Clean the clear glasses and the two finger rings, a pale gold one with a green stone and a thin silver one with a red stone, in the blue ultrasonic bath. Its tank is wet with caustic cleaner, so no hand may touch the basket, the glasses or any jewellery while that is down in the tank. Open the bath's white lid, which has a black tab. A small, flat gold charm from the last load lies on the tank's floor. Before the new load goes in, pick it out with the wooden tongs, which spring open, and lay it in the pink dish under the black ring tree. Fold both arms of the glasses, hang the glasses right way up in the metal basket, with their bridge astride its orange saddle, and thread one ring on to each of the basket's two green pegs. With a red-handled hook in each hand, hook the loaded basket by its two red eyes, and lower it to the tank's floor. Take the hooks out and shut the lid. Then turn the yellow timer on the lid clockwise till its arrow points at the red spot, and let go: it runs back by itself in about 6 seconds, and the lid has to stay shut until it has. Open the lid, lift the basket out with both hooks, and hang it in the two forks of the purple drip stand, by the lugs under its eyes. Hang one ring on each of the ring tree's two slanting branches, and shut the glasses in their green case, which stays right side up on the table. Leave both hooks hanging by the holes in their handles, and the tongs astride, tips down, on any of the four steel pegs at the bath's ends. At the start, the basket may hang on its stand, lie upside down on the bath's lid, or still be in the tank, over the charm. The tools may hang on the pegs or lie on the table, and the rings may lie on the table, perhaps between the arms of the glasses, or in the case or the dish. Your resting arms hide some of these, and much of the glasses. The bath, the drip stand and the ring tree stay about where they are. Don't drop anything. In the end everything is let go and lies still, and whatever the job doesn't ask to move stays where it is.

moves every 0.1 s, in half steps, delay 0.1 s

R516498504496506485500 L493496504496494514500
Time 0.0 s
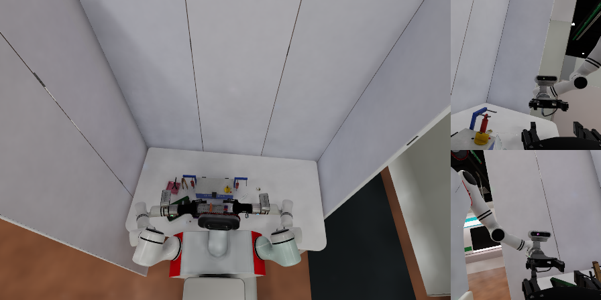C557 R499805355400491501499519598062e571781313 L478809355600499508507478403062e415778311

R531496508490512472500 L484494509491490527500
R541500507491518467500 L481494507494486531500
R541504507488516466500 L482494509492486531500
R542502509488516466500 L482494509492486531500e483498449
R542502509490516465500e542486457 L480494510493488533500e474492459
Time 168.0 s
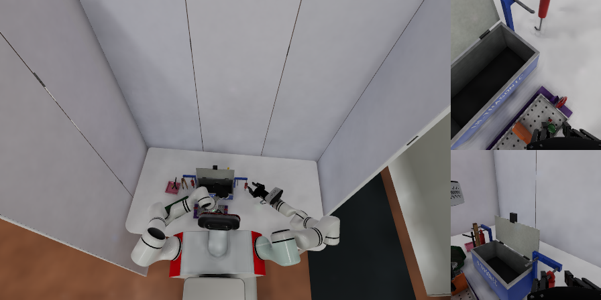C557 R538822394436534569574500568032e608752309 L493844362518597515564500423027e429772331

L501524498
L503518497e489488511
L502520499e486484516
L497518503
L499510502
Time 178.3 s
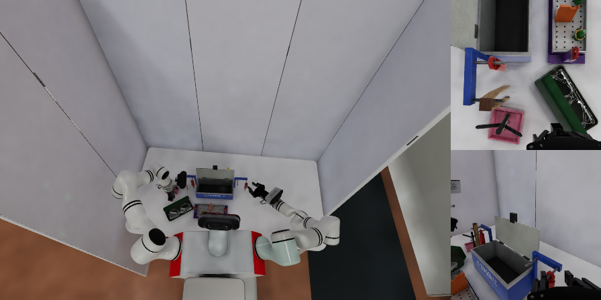C557 R538822394436534569574500568032e608752309 L427839381501600502498502400000e401722345

L516528467e486542487
L522516459
L522510454
L522514459
L514518467e490532486
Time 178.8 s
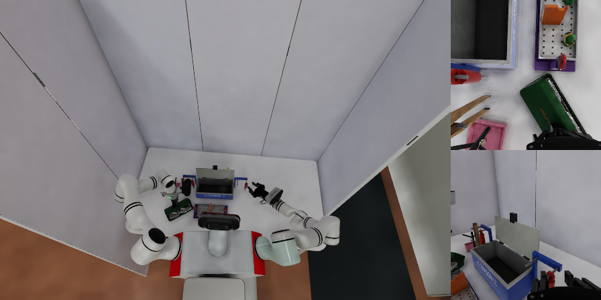C557 R538822394436534569574500568032e608752309 L432845371500600500499500400000e400729344

L512518476e487538485
L509520481
L507518488
L506516490
L504514491
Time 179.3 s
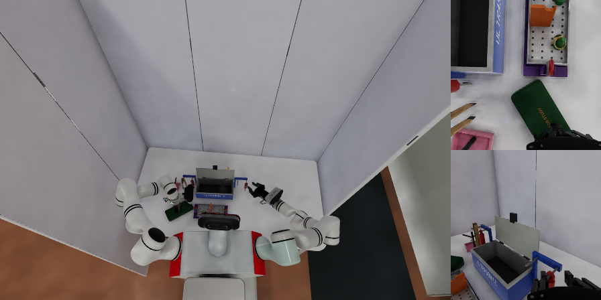C557 R538822394436534569574500568032e608752309 L435849366500600500499500400000e399735342

L502512493e495522491
L503510495e495524489
L503512495
L501512496
L499510498
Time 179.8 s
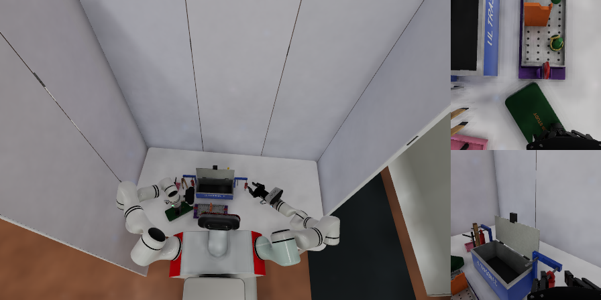C557 R538822394436534569574500568032e608752309 L436852364500600500498500400000e399739341

L498506499
L498504501
L498504501
L498504501
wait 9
L498476501
L499450502
L498438507
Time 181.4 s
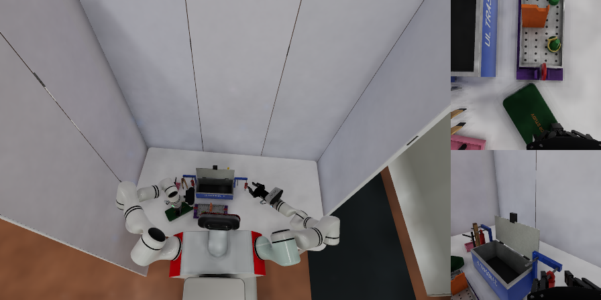C557 R538822394436534569574500568032e608752309 L437850363500600500498500400000e398738341

L496440507
L509446504504496493530
L522450504508490483530
L538472502509486474523
L546490502510482468505
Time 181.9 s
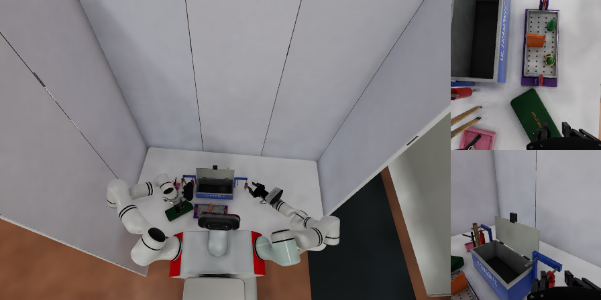C557 R538822394436534569574500568032e608752309 L441836364509600503503503400027e393730338

L558498498507482467500
L560498500507482467500
L568500500507484465500e476546453
L567504496505484465500e480554452
L543504496502490479500
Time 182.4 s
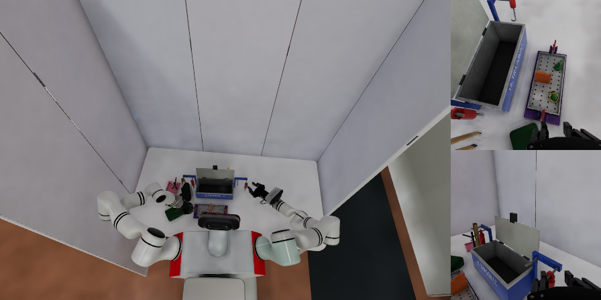C557 R538822394436534569574500568032e608752309 L457836363537592513519506402029e386736328

L532510497503492481500
L538514502504490478500
L535516499500488479500
L521510500501494487500
L513512501499496490500
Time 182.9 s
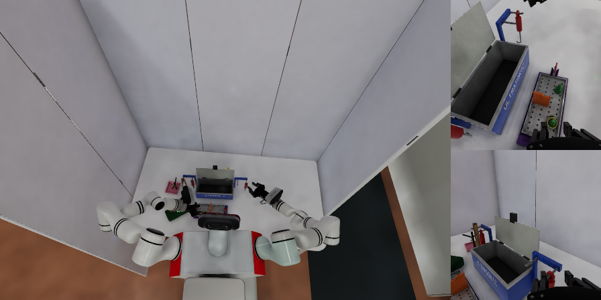C557 R538822394436534569574500568032e608752309 L467838363552583519528504404029e384745320

L513514501501496489500
L512514499499494490500
L510512497500494492500
L508512500500494492500
L508512498500496492500
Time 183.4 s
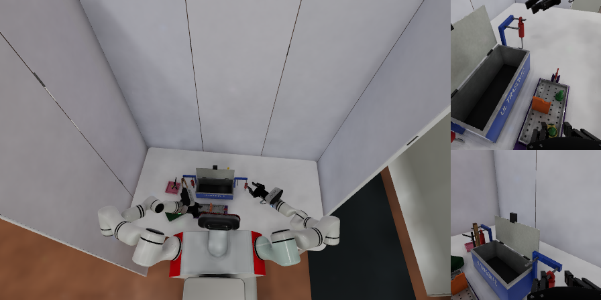C557 R538822394436534569574500568032e608752309 L470841363558579521531502405029e385749317

L508510500500496492500
L509510502500496494500
L505506503
hold
hold
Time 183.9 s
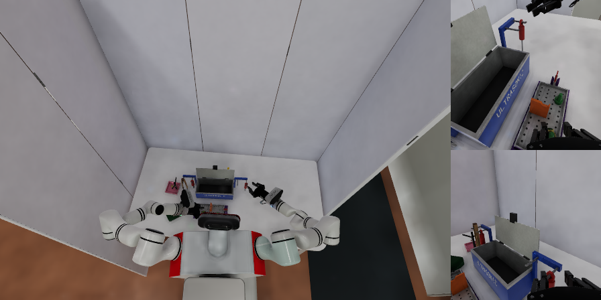C557 R538822394436534569574500568032e608752309 L472843362562576522533501406029e386752315

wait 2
L499512502
L499522502
L500522500
L500512500
L500510500
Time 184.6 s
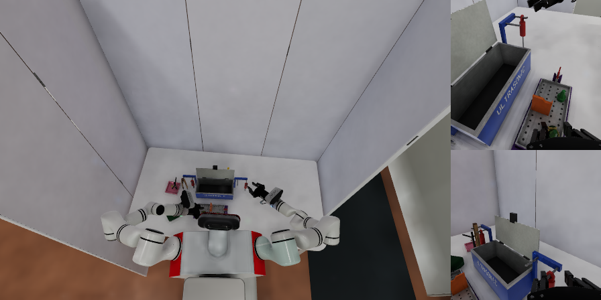C557 R538822394436534569574500568032e608752309 L472846363561576522533501406029e387755314

L500512500
L500514500
L500512500
L500508500
L500506500
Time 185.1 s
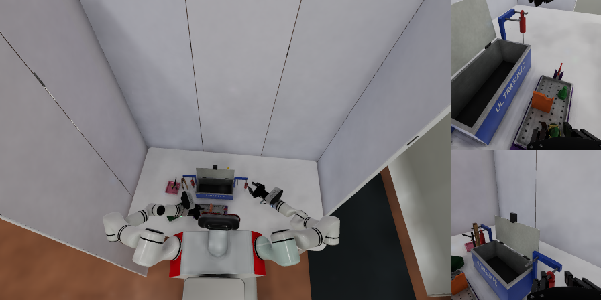C557 R538822394436534569574500568032e608752309 L472849363561576523533501406029e388757314

L499508498
L499506498498500501484
L498504499498500501484
L498502499500500500490
hold
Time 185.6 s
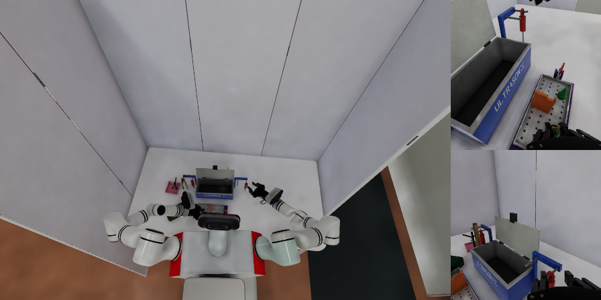C557 R538822394436534569574500568032e608752309 L472850363562576522533501406016e388757313

hold
hold
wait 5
L500500500498500501512
L500500500498500501512
L498500501500500500508
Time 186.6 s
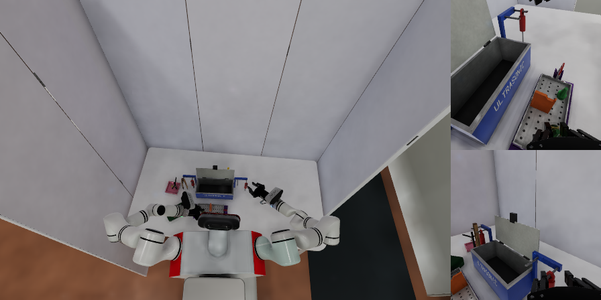C557 R538822394436534569574500568032e608752309 L472850363562576522533500406025e389757313

hold
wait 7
L502500501
L502502501
L504502499500500500488
L504500499500500500488
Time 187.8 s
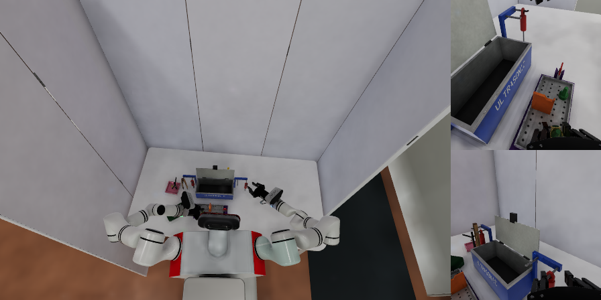C557 R538822394436534569574500568032e608752309 L471850363561576522534500406024e389757313

L503500497500502500492
L501500498500502500495
L502500499499500498495
L502500499499500498495
L502500499500500500505
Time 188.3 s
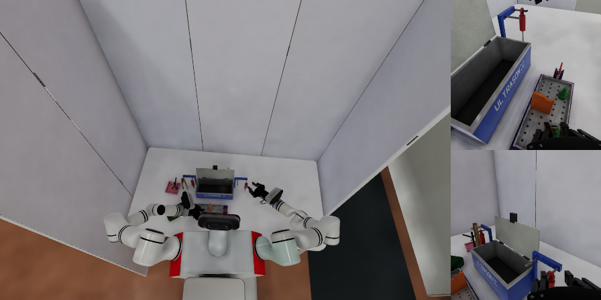C557 R538822394436534569574500568032e608752309 L472850363562576522533500406020e389758313

hold
hold
hold
hold
hold
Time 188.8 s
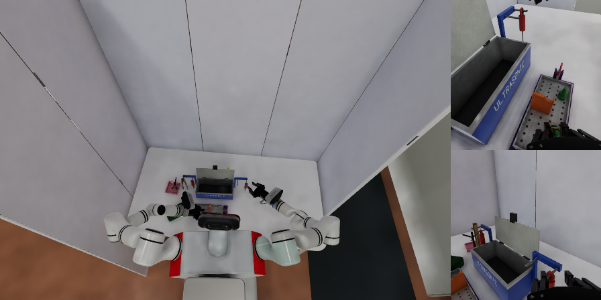C557 R538822394436534569574500568032e608752309 L472850363562576522533500406020e389757314

hold
L500478500
L500458500
L493446506500500500500
L484442509499498502500
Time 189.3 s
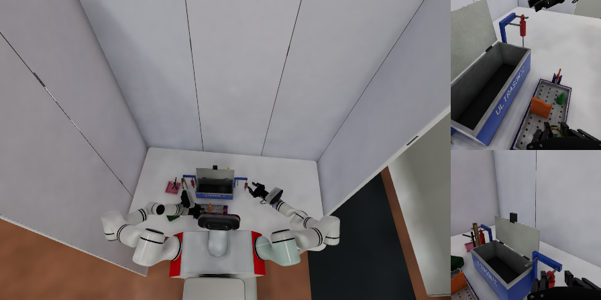C557 R538822394436534569574500568032e608752309 L472845363562576522534499406020e386754314

L463452523497492503500
L447464534495488505500
L439472534491484507500
L464482520497492503500
L467482522495492504500
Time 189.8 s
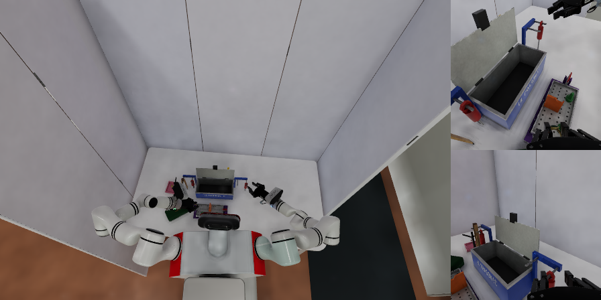C557 R538822394436534569574500568032e608752309 L461834369557578524542497409020e381743316

L452478528491488505500
L440470544493484506500e492476500
L459482526495490504500e495488497
L462488527495490504500
L453488538491484505500
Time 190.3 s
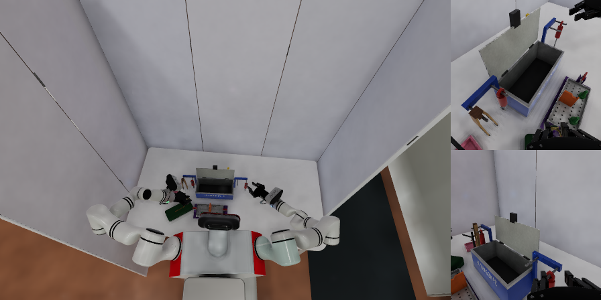C557 R538822394436534569574500568032e608752309 L451830375552582524550493414020e380738316

L445482555493482506500
L466488534495488505500
L469494538495488504500
L462498548493486504500
L457498562493482506500
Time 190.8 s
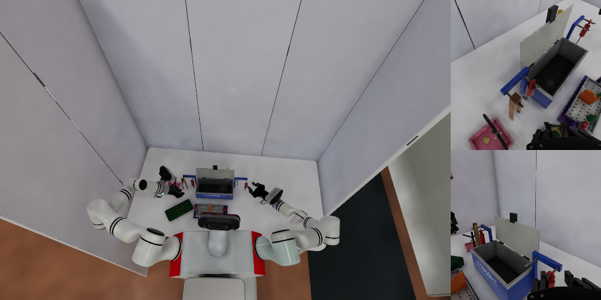C557 R538822394436534569574500568032e608752309 L440827386545586525562490422019e381735321

L478496539495488504500
L478500539495488504500
L470504548493482504500
L463502562493480506500
L480502539495488504500e525512528
